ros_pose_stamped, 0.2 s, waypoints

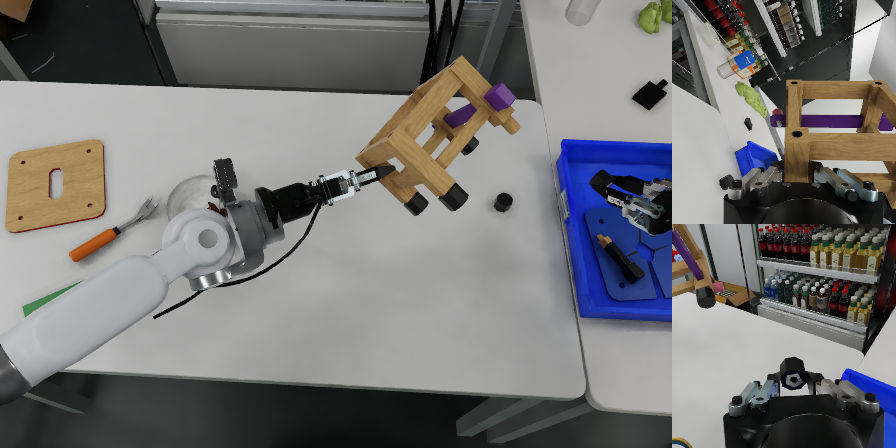R 629 -361 181, 65 59 -47, 65 -76 -6, 29. L 602 -26 220, 46 -88 -6, -39 -26 88, 24. Camera 167 14 896, 45 3 -89, 7 -100 0
right_pose: {position: {x: 0.6286, y: -0.3615, z: 0.1809}, orientation: {x: -0.809, y: -0.282, z: -0.474, w: 0.202}}
right_gripper: {position: 0.0289}
left_pose: {position: {x: 0.6020, y: -0.0260, z: 0.2199}, orientation: {x: 0.728, y: -0.002, z: 0.320, w: 0.606}}
left_gripper: {position: 0.0239}

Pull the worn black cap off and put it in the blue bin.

right_pose: {position: {x: 0.6485, y: -0.4243, z: 0.1235}, orientation: {x: -0.879, y: -0.249, z: -0.388, w: 0.121}}
right_gripper: {position: 0.0000}
left_pose: {position: {x: 0.6018, y: -0.0263, z: 0.2199}, orientation: {x: 0.728, y: -0.003, z: 0.320, w: 0.606}}
left_gripper: {position: 0.0000}
